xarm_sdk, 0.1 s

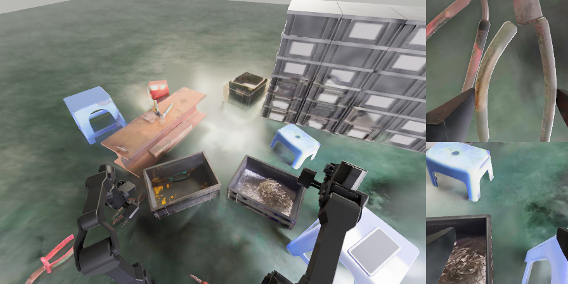R 292 -418 325, 66 -43 -61, -54 -84 1, 86. L 260 369 109, 1 1 -100, -43 -90 -1, 63. Camera -57 -21 887, 69 2 -72, 3 -100 0
right.set_servo_cartesian([292.2, -418.4, 324.8, 178.8, -52.3, -31.5])
right.set_gripper_position(850)
left.set_servo_cartesian([259.8, 368.6, 109.5, -179.4, -0.1, -25.6])
left.set_gripper_position(627)

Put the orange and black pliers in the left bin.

right.set_servo_cartesian([292.2, -418.5, 324.9, 178.8, -52.3, -31.5])
left.set_servo_cartesian([266.4, 356.6, 164.3, -179.0, -0.3, -28.8])
left.set_gripper_position(228)
